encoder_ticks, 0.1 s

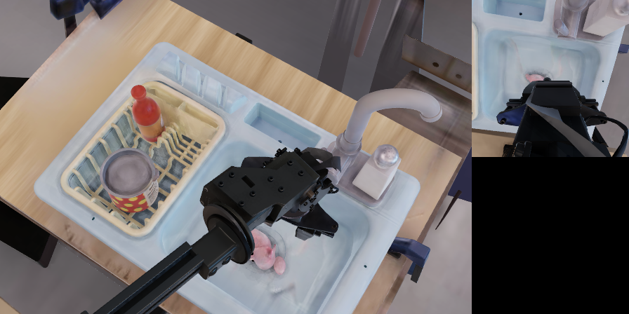R joints -13 0 11 1 70 -23, 312 -67 131, 11 1 -99, 16 -99 1, 27. Camera 110 -136 738, 35 24 -91, 56 -83 0
1904,2054,2176,2065,2850,1790,27

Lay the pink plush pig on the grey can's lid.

1908,2071,2197,2052,2871,1794,26
